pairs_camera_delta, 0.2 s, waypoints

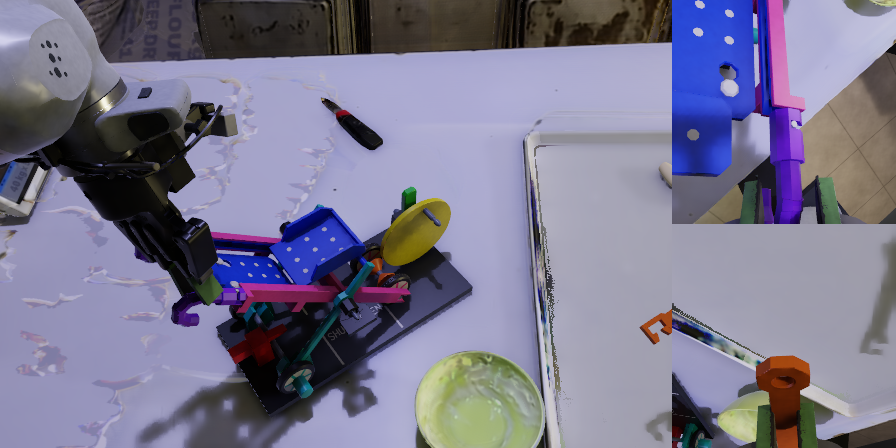R 456 61 785, -44 63 63, 51 76 -40, 13. L -139 62 691, 38 76 53, 70 14 -70, 29. Camera 846, -9 -62 -78

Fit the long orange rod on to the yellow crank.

R: position x=-55 y=-21 z=-19 rotation rx=+13.3 ry=-4.3 rz=-0.7 grip=-13 | L: position x=+16 y=-53 z=+0 rotation rx=+2.0 ry=-0.5 rz=-2.2 grip=-1
